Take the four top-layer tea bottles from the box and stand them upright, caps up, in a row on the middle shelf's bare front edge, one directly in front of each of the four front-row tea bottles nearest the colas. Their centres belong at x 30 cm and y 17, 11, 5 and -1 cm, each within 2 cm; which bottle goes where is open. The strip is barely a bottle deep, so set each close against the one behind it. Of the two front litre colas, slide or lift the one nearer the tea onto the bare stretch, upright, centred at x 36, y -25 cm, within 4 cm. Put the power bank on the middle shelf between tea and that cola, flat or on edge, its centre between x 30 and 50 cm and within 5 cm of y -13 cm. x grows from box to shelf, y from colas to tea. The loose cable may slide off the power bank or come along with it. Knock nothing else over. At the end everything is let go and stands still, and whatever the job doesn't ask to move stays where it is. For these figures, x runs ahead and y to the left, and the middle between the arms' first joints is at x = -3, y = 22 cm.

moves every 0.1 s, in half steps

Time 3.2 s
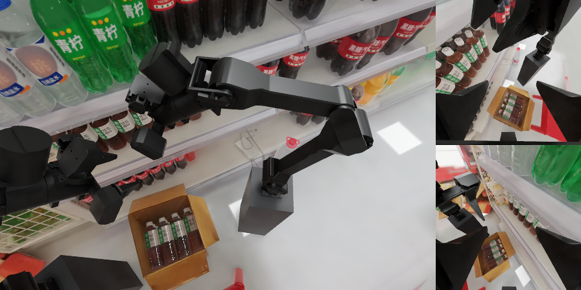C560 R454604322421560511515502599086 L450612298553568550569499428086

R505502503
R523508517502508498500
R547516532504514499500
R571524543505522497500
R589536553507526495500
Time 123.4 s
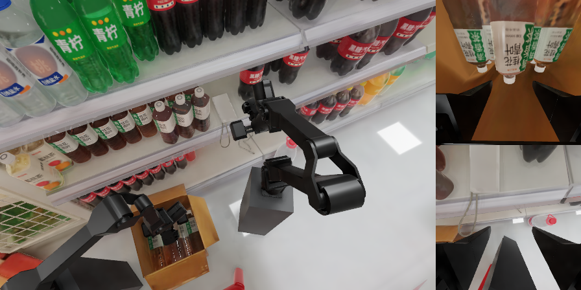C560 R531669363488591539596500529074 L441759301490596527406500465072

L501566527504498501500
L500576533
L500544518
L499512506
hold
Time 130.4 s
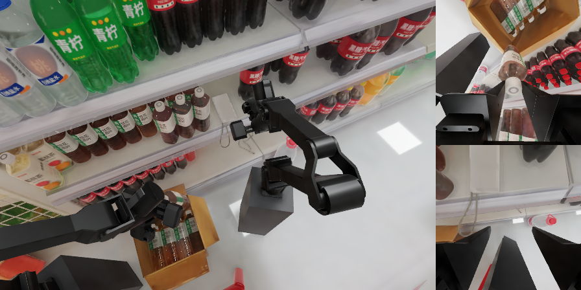C560 R531669363488591539596500529074 L457673303526582551406508534025

L489382598556500473500
L473366595562498476500
L456356587563494480500
L443352572562490484500
L434358554560486487500
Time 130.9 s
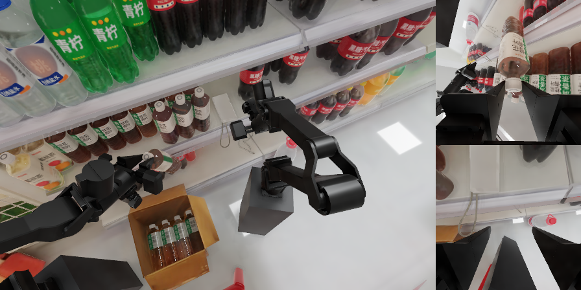C560 R531669363488591539596500529074 L448640324535540585407507536025

L431370537556486493500
L436390524548486495500
L449416512535488497500
L469448504521492498500
L488478500509498498500
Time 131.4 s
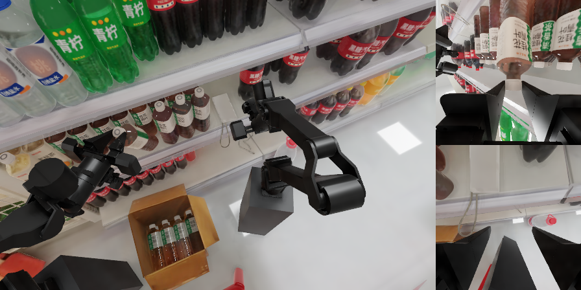C560 R531669363488591539596500529074 L436619330528511595404500528025

L498494500
hold
L502494500
L502496500
L502494500
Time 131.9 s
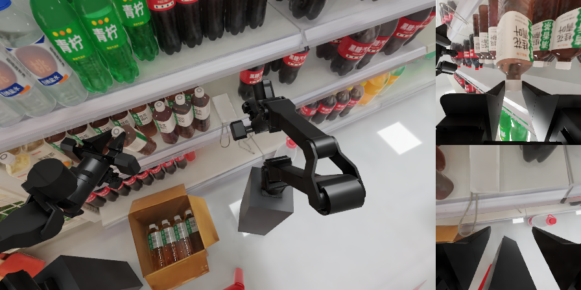C560 R531669363488591539596500529074 L436619330528510596404500528025

hold
hold
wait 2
L504502511498500502500
L516506540493498505500
L528512573486498507500
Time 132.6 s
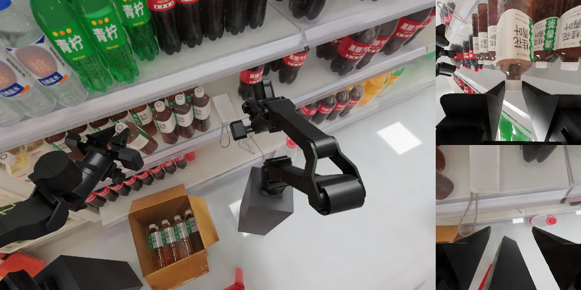C560 R531669363488591539596500529074 L438619335527514595404499527025

L531520590482498509500
L525524587482498509500
L517520558487500505500
L507510526493500503500
L503502505
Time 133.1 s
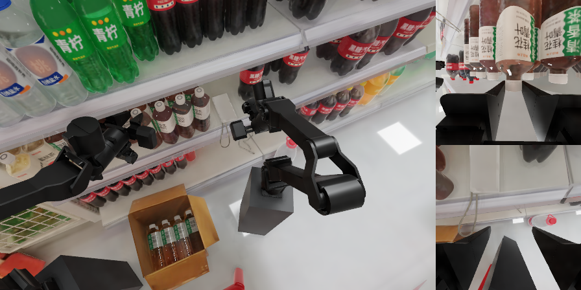C560 R531669363488591539596500529074 L442624349525526593404497527025

hold
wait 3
L500508500
L502522500
L502528500498500502500
L500516498
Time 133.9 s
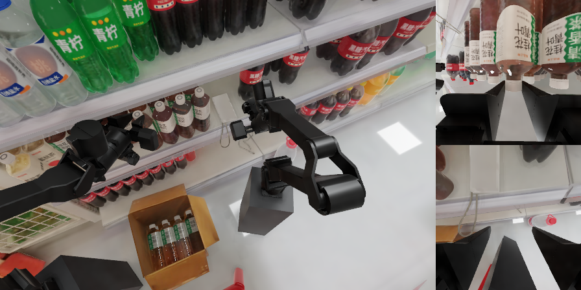C560 R531669363488591539596500529074 L442627349525525593404497527025

L500508498
L500508500
L500506500
L500506498
L498506500
L500506500
L500506498
hold
L500502500500500500535
L500502500500500500535
L500502500500500500524
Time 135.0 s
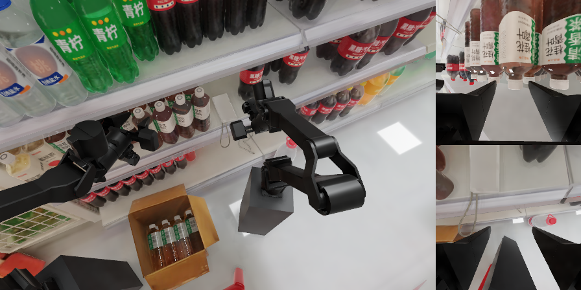C560 R531669363488591539596500529074 L443627349525525593404497527060

hold
hold
hold
hold
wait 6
L496494479502500500500
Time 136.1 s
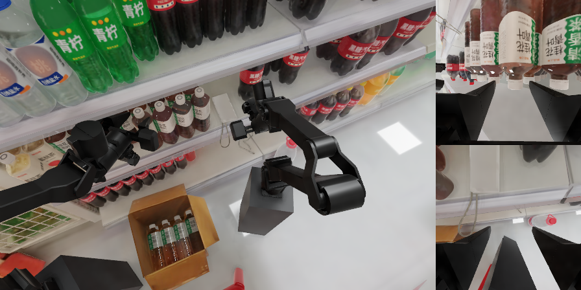C560 R531669363488591539596500529074 L442627349525525593404497527060

L483488431509502498500
L474486397513504495500
L475490409513502495500
L486496456506500499500
L494498491
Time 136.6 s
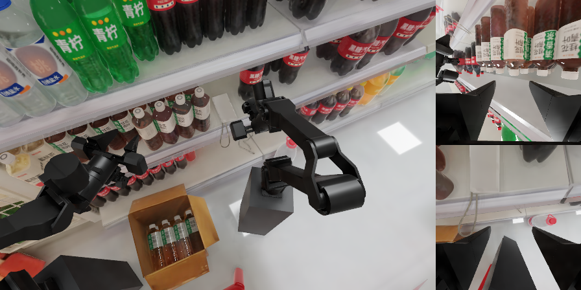C560 R531669363488591539596500529074 L438624332527517595404497528060

hold
hold
hold
hold
hold
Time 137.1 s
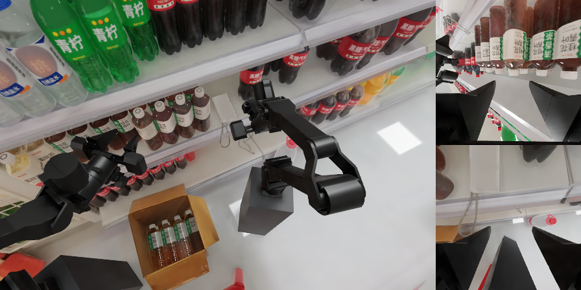C560 R531669363488591539596500529074 L438624332527517595404497528060

hold
hold
hold
hold
hold
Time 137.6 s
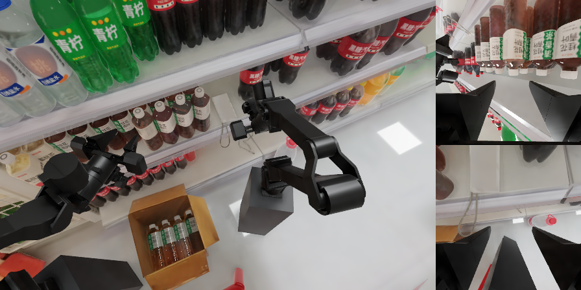C560 R531669363488591539596500529074 L438624332527517595404497528060

hold
hold
hold
hold
hold
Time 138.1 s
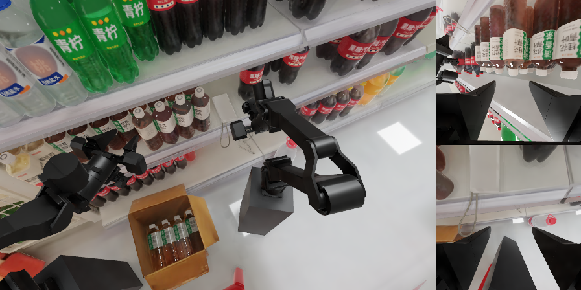C560 R531669363488591539596500529074 L438624332527517595404497528060

done
